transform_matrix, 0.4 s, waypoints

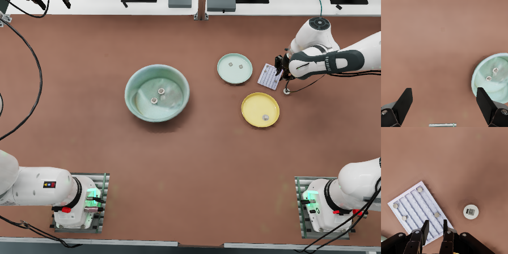R 554 -388 66, 3 1 -100, -85 -52 -3, 28. L 612 523 417, 3 -5 -100, 1 -100 5, 89. Camera -55 37 1038, 33 1 -94, 1 -100 -1
right matrix: 0.524 -0.851 0.027 0.554 -0.852 -0.524 0.015 -0.388 0.002 -0.031 -1.000 0.066; gripper: 0.028
left matrix: 1.000 0.007 0.027 0.612 0.008 -0.999 -0.048 0.523 0.027 0.048 -0.998 0.417; gripper: 0.089

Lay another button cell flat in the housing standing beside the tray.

right matrix: 0.425 -0.905 -0.008 0.561 -0.905 -0.425 0.002 -0.387 -0.005 0.007 -1.000 0.034
